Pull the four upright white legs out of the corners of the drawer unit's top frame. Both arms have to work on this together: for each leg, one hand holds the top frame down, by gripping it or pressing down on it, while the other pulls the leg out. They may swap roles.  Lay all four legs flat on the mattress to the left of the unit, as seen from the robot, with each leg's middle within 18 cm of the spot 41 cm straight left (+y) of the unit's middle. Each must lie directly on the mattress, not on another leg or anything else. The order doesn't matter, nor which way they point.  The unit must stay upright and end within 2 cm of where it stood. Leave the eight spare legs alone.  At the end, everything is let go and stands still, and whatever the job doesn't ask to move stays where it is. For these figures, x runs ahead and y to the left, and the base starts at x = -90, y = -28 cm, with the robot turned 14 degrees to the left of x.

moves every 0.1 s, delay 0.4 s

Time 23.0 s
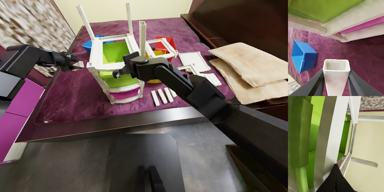C560 R474573346447538576479408532000e571577297 L389600369532574559511559420038e378546269

R505523499496501496500 L501545504499507510490
R505523499496501496500 L501541503499507508490
R505523499496501496500 L501541502500507508490
R505523499496501496500 L500543503500507510490
R505523499496501496500 L501542500499506509490
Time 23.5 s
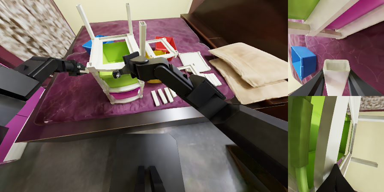C560 R474573346447538576479408532000e571577297 L388615374529575559489564424038e383549276

R505523499496501496500 L502543500499506509490
R505523499496501496500 L501544500499506509490
R505523499496501496500 L499548499498505509490
R505523499496501496500 L497532498497502506490
R505523499496501496500 L493519497497500506490
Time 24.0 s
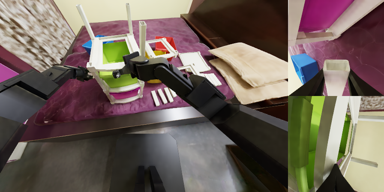C560 R474573346447538576479408532000e571577297 L390631377527576559468565431038e392554284

R505523499496501496500 L490509497499501505490
R505523499496501496500e499510499 L488511495498497504490e494509495
R505523499496501496500e501512497 L494518495498498503490e506512503
R505523499496502497500e497510502 L508511505504496494490e505513503
R504523499497501497500e498513502 L504520498499502502490e505515503
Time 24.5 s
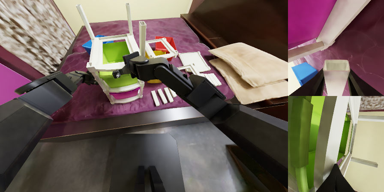C560 R474573346447538576479408532000e571577297 L391642379525578558457562435038e406559294

R504523499497500497500e498515502 L503521498
R503523499497500497500e498517501 L503522498
R503523499498501497500e498519499 L502523498e501517501
R503523499498501497500e495515503 L504521499499502503490e501517501
R503523499498500498500e497515502 L504520500499503503490
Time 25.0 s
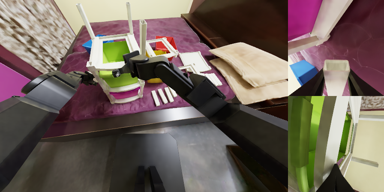C560 R475572346448540575478408534000e571577297 L389644378522579557454561435038e408559295

R503523499497500497500e497516501 L506521499499503502490
R503523499497500497500e497518500 L505522498
R502523499497500497500e497519499 L501524494e502517501
R502523499498500498500e499517498 L499528490e511516507
R502523499498501498500 L497529488496499501490
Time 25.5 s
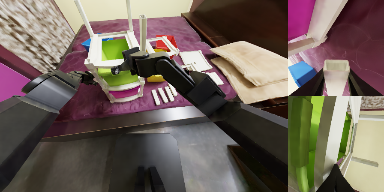C560 R479567344447540575478408533000e574575296 L394642377521579557453560435038e412559293

R502523499497501497500 L501522495
R502523499496500497500 L503517500
R502523499497500497500 L503517500
R502523499497500497500 L503517499
R502523499497500497500 L503518499499501502490
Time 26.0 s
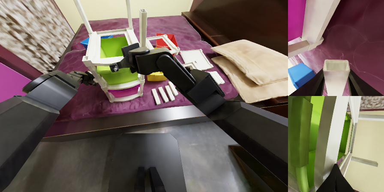C560 R478562340448539576479408533000e572573294 L391643372521580557451559436038e411558290

R502523499497500496500 L503517500
R502523499497500496500 L502515499
R502523499497500497500 L500514499
R502523499496500497500 L500516499
R502523499496500496500 L500514499500501502490
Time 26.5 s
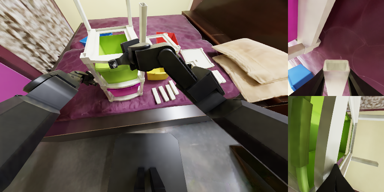C560 R475559342448539576479408533000e568572295 L390643374522580556449558437038e408558292

R502523500497500496500 L500515500
R502523500497501496500 L501514499
R502523500497501497500 L501515499
R502523499496500497500 L501515499
R502523499496500496500 L502515499499502501490
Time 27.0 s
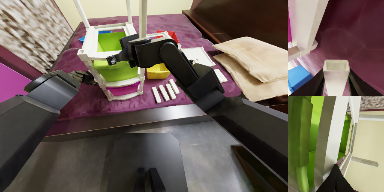C560 R478554344447539576479408533000e570569300 L393642377521580557449558437038e412557294

R501523500497500496500 L502514499
R501523501497500497500 L501514500
R501523500497500497500 L501513501
R501523500497500497500 L501513501
R501523500496500497500 L501510501
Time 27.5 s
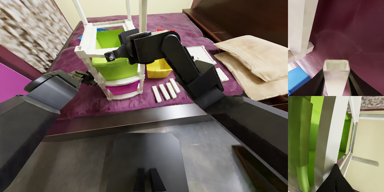C561 R477553341448539576479408533000e568570298 L391645373520580556448557437038e411560291

R501523500496500497500 L501507501501500500515
R501523500496500496500 L501504501501500500515
R501523500496500496500 L501503500500500500514
R501523500496500496500
R501523500496500496500
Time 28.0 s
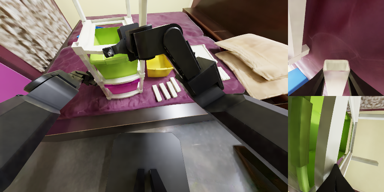C560 R473545344448538576480408533000e563564302 L388641376521580556447557437038e407555294

R501523500496500496500 L499502500
R501523500496500496500 L498502499
R501523500496500496500 L499502499
R501523500496500496500
R501523500496500496500
R501523500496500496500 L501502500
R501523500496500496500 Le496502498
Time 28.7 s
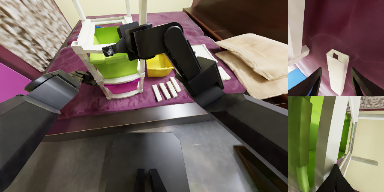C560 R477541342448538576480408533000e567560299 L391637375521580556447557438051e411551293

R501523500496500496500 Le495502497
R501523500496500496500 L503497505503496494500
R501523500496500496500
R501523500496500496500
R501523500496500496500
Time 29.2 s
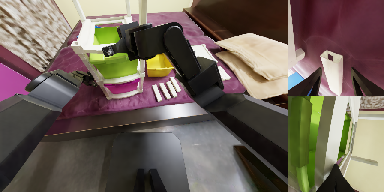C560 R477541342448538576480408533000e567560299 L392637374521581555446556437051e411551293

R501523500496500496500 L502502500
R501523500496500496500 L500502500e497504497
R501523500496500496500 L497502499500499500500e493506493
R501523500496500496500 L496498501e487507488
R501523500496500496500 L492494501503496497500e482508483
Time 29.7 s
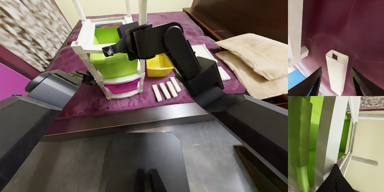C560 R477541342448538576480408533000e567560299 L392637375521581555446556437051e410552292

R501523500496500496500 L492489501504493494500e476508479
R501523500496500496500 L491492493e471507474
R502523500496501496500 L493502479496510512500e470506471
R502523500496501496500 L502493485500503502500e472505471
R502523500496501496500 L507488486499505503500e474503472
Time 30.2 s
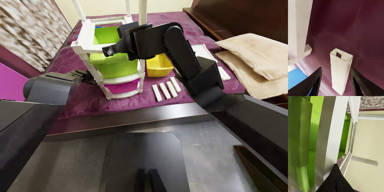C560 R477541342448538576480408532000e567560299 L392632378524575562460566436051e405554287

R501523500496500496500 L510487487500504501500e478502475
R502523500496500496500 L510490486500504501500e482502478
R502523500496501496500 L506494485499504502500e485502482
R502523500496501496500 L503498489e490501488
R502523500496500496500 L501501494e495501494
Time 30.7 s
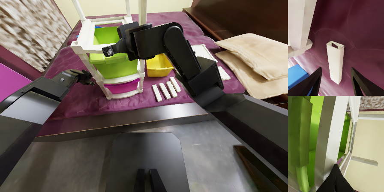C560 R477541342448538576480408532000e567560299 L390628370520580557449558436051e394555276

R501523500496500496500 L498502496
R502523500496501496500 L496504495
R502523500496501496500 L496504495
R501523500496500496500 L496504495
R501523500496500496500 L496504496
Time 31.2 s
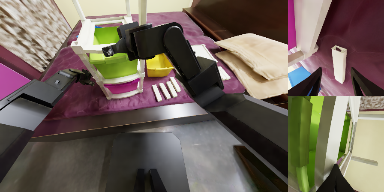C560 R477541342448538576480408532000e567560299 L393626367522580556446558438051e389555271

R502523500496501496500 L497502497
R502523500496501496500 L498501499
R502523500496500496500 L498501499
R502523500496500496500
R502523500496501496500
R502523500496501496500 L495477498502501498509
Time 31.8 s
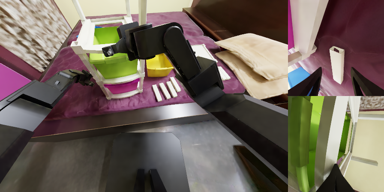C560 R477541342448538576480408532000e567560299 L392627366521581555446557438051e388555269

R502523500496500496500 L491454497504502497509
R501523500496500496500 L492435493510503494525
R502523500496501496500 L500432490514505491521
R502523500496501496500 L512441479514508489511
R501523500496500496500 L516446475513509488500
R502523500496500496500 L516447473513509488500
R502523500496501496500 L515446474513508486500
